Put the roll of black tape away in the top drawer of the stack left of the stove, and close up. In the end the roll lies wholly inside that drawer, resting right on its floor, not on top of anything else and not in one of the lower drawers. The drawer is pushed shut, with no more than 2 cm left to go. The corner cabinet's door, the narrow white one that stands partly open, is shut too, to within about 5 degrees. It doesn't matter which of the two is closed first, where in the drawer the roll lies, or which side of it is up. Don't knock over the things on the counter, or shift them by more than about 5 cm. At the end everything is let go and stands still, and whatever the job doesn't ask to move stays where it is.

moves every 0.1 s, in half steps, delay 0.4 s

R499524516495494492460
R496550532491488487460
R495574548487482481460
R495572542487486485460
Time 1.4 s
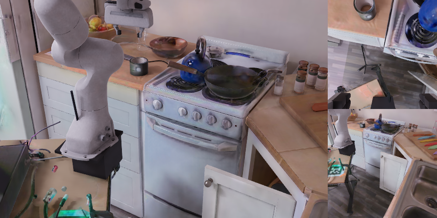C531 R464651642500600498594500465078e425563536

R495584546485488483482
R497586550485488481500
R498590558483486479500
R499570548487490485500
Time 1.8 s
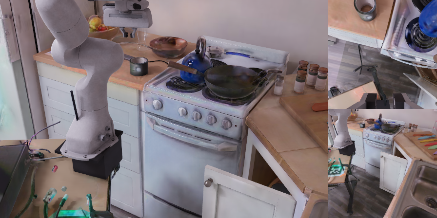C531 R464654645506600497596493471009e425562540

R499574550487488483500
R501580552489486479500
R499582550491484479500
R493594551492482476500
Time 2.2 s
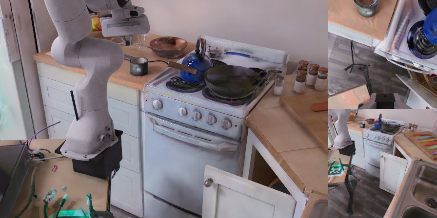C531 R462665651516598492596483480000e428558553

R489602549494478474500
R491588543495482478500
R486594537499480478500
R486596537500476476500
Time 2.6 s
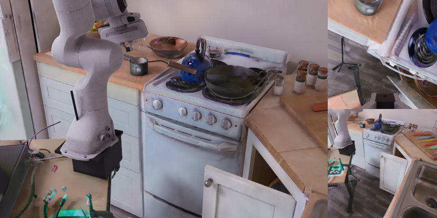C531 R462674656528595490595471490000e431557566

R488576529501484482500
R484582525503482482500
R484584525507476478500
R484590523510472473500
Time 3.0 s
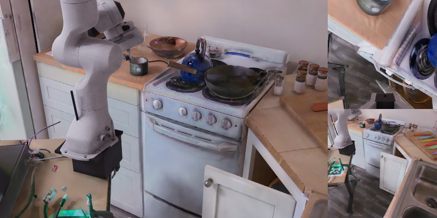C531 R461686661544590493590456503000e435558580

R479598517510470473500
R479596517512468473500
R483592517514468471500
R489588517516468471500
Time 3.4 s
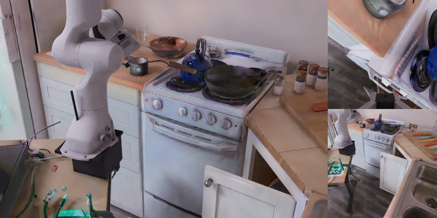C531 R460695664556583502582445512000e439561591

R495586516516466473500
R497584516518466475500
R501582514518464475500
R501580512520464475500
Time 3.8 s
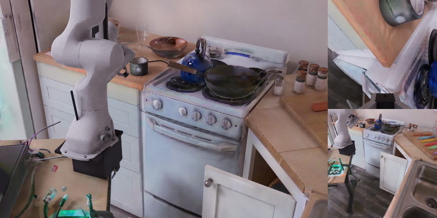C531 R458707665565573519570432522000e442567603

R501578510520464477500
R503578508520464477500
R502576506523462478500
R504576504523462478500
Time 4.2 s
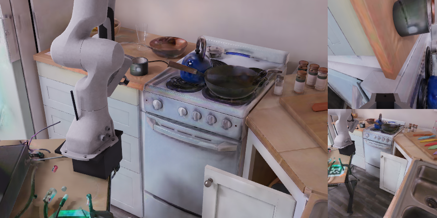C531 R458716666569561538554421528000e443574615

R504576502523462478500
R502572502521464481500
R500566502519466483500
R500560504517472487500
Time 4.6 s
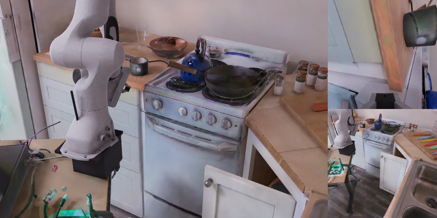C531 R459725668567547558538412528000e442584625

R498546506511480491500
R498538506510484493500
R498532506510484493500
R500530506512482493500
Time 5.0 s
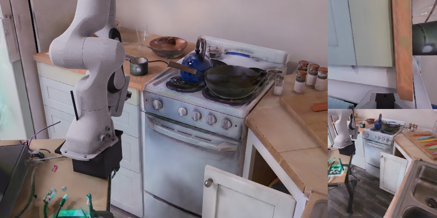C531 R460732667559534573523406525000e440595635

R500532502512482493500
R500536500512482493500
R500536500510484495500e456560525
R498530500506488498500e459548519
